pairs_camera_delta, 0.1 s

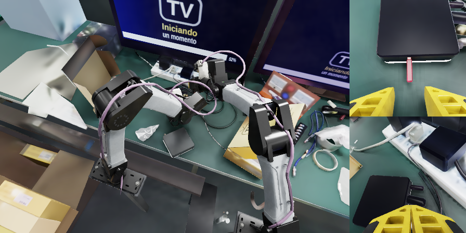R 78 -154 878, -54 -21 82, 84 -23 49, 0. L 0 -30 874, -19 -18 97, 96 -23 14, 30. Camera 750, 0 -56 -83

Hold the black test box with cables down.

R: position x=-9 y=+11 z=+11 rotation rx=+3.3 ry=-2.2 rz=-13.6 | L: position x=-4 y=-1 z=+10 rotation rx=+4.7 ry=-1.0 rz=+1.2 grip=+1
